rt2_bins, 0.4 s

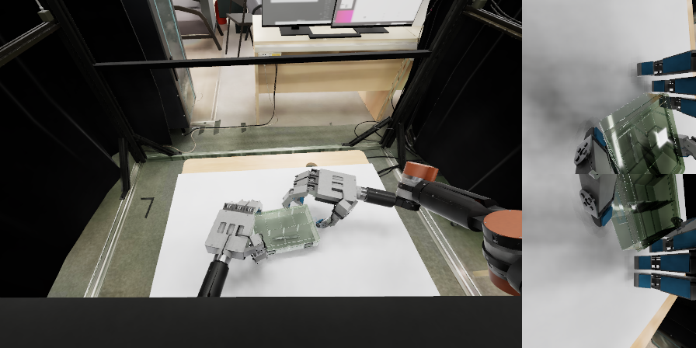R 512 -161 28, -3 17 -99, -73 -67 -9, 63, tips -99 -50 145, -132 -158 144, -78 -135 136, -51 -151 132. L 416 27 30, -3 -7 -100, 95 32 -5, 102, tips -102 38 147, -144 186 138, -106 187 141, -54 161 135. Base. Head 0 50. Camera 129 -1 701, 64 1 -77, 0 -100 -1

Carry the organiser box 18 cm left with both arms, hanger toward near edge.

0 128 128 132 128 128 128 147 128 127 128 128 128 128 128 128 128 128 128 128 128 128 131 128 128 128 88 127 128 128 128 128 128 128 128 128 128 128 128 128 128 128 128 128
